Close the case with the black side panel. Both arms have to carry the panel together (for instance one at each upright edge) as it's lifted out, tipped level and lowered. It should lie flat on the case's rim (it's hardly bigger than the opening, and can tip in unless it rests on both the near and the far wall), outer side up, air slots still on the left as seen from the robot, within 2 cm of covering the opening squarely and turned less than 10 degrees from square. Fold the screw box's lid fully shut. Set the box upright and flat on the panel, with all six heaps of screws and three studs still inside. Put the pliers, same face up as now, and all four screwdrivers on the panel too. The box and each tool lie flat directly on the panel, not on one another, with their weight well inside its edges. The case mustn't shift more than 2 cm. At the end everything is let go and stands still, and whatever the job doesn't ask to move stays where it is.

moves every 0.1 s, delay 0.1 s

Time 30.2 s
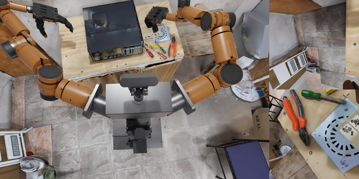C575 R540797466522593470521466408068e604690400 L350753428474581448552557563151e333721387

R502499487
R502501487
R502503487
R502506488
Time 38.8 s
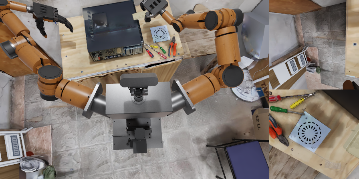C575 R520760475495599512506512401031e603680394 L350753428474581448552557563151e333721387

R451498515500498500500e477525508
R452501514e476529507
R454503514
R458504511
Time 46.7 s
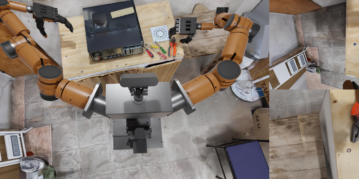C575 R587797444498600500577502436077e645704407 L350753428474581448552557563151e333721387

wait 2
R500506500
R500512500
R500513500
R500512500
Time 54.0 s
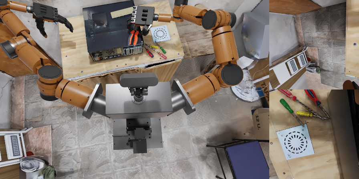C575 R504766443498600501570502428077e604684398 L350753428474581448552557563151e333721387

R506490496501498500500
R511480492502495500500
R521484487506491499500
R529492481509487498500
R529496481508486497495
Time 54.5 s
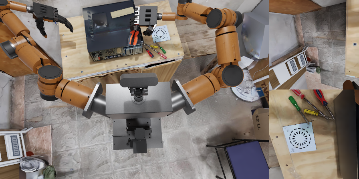C575 R513760436498600509580507440077e609679396 L350753428474581448552557563151e333721387

R529498482508486497495
R527499483509486498500
R525500484509486498500
R525501484508485498492
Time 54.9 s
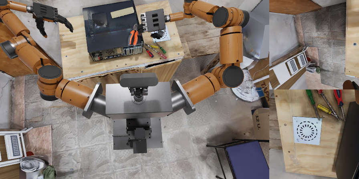C575 R524760430498598521590511458072e614675394 L350753428474581448552557563151e333721387

R524502485508485498492
R523503485509486497495
R523504485509486497500
R523505485508486498500
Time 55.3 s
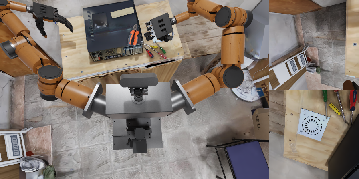C575 R535761423495594534598512482060e617674394 L350753428474581448552557563151e333721387

R523505485508486498500
R522507485509485497492
R521509485509485497492
R521512484508486498495
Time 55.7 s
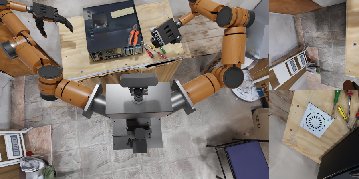C575 R547765416487588547599509510051e617673392 L350753428474581448552557563151e333721387

R521514484508486498500
R519518486508485497500
R517522487508485497500
R515529488508486497500
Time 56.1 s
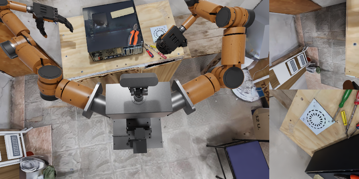C575 R555771410479582553595504531046e615673392 L350753428474581448552557563151e333721387

R512534490508486497500
R507536494507487497500
R504538498506489498500e474520507
R501534501503495499500e479521508
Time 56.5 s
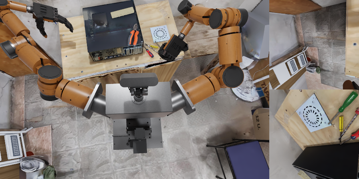C575 R559786408469575558586496550046e609678394 L350753428474581448552557563151e333721387

R500529502
R499514501
R500502500
hold
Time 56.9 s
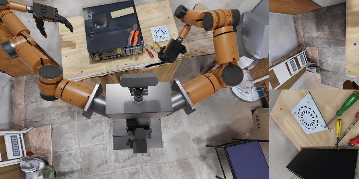C575 R559796408469575558585495552046e604685397 L350753428474581448552557563151e333721387

hold
R498505503
R496511505
R496512505
R497512505
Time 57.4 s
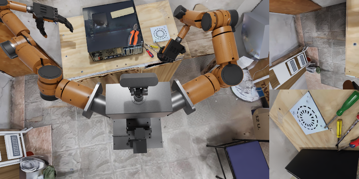C575 R558799410469575559585495552046e603688398 L350753428474581448552557563151e333721387

R498507503
R498507502
R498512503
R498513503
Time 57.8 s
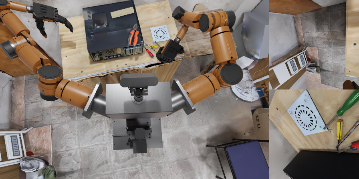C575 R557803411469575559585495552046e601692400 L350753428474581448552557563151e333721387

R497513503e492514503
R497511503e492513502
R499512502
R499513501
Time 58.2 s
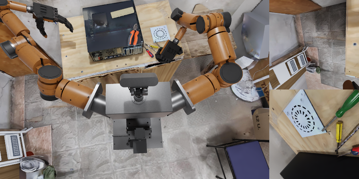C575 R556808413469575559585495552046e599697401 L350753428474581448552557563151e333721387

R499511501
R500507501
R500505500
R499504499500499500493
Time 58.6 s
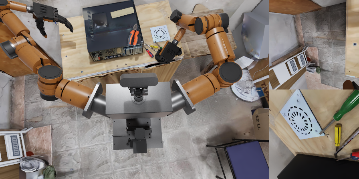C575 R555812413469575558585495552046e598701402 L350753428474581448552557563151e333721387

R500503499500499500493
R499503499500500500492
R499504499500500500492
R499503499500500500489
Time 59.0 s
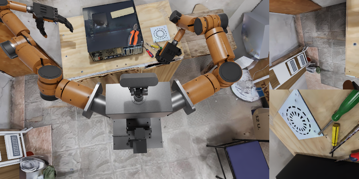C575 R555813413468575558585495553032e598701402 L350753428474581448552557563151e333721387

R500502499500500500490
R500498500500500500492
R500497501500500500494
R501492500500500500494
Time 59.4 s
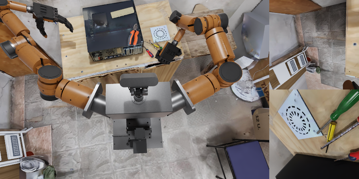C575 R555813412468575558585495553016e598701402 L350753428474581448552557563151e333721387

R501489500
R500479500
R500471500
R500483501
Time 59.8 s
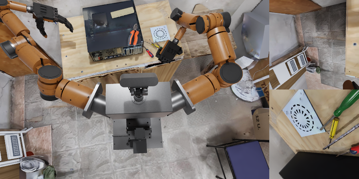C575 R555805412468575558585495553006e599696400 L350753428474581448552557563151e333721387

R500496501
hold
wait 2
R500484500500502500500
R500469500500504500500
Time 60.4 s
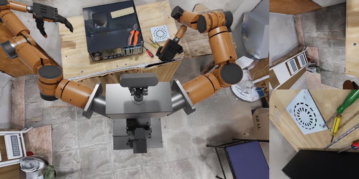C575 R555801412469575558585495552006e600691399 L350753428474581448552557563151e333721387

R496458502500509500500
R494451503500514500500
R489451504501515501500
R485454505501516501500
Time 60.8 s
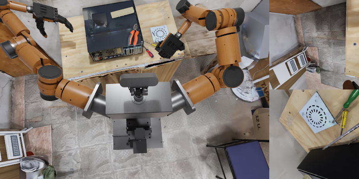C575 R553783413479576562593495537006e605676391 L350753428474581448552557563151e333721387

R479460507501517500500
R474465508501516500500
R469472509501515500500
R466478510501516500500
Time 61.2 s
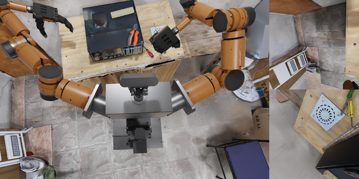C575 R543766416497575566599494511006e606664380 L350753428474581448552557563151e333721387

R464483509501516501500
R463488510500516501500
R462491510500516500500
R461493510501515500500
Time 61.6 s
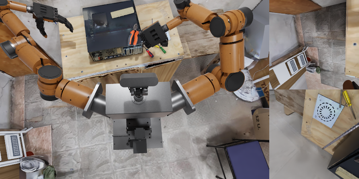C575 R525759420517576563598494481006e598661370 L350753428474581448552557563151e333721387

R460495510501515500500
R459497511500516500500
R457498511500515500500
R456500511501515500500
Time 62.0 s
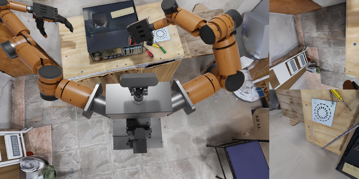C575 R509757425530576558591495459006e587664364 L350753428474581448552557563151e333721387

R459502511501514500500
R462503510500512499500
R468504508501509499500
R474504507502506500500e482520499
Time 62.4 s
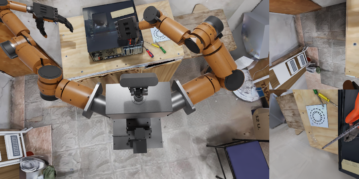C575 R491758429542576549580494440006e573673358 L350753428474581448552557563151e333721387

R480503505501504500500e488516503
R484503503500503500500
R487504503
R489504503500502499500
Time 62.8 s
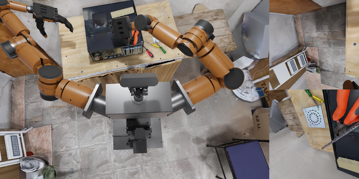C575 R483759431546575547575495435006e567680359 L350753428474581448552557563151e333721387

R489505503
R488505502
R490509501
R490514501
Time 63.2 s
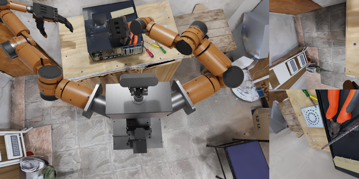C575 R479761432547575546574494433006e565684362 L350753428474581448552557563151e333721387

R494514500
R498512499
R500508500
R500505499
